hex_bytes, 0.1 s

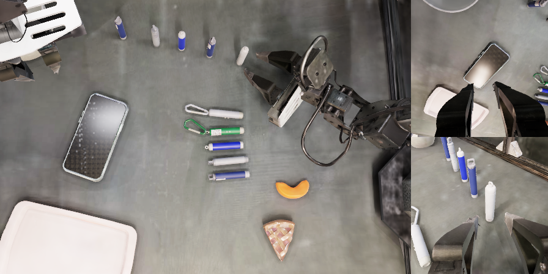R 142 666 243, -76 36 55, 59 0 81, 31. L -183 501 169, -2 100 0, 93 2 38, 25. Camera 701, 7 98 16, 100 -7 0

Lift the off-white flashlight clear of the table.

80780282880080080081B80080080080080080098E
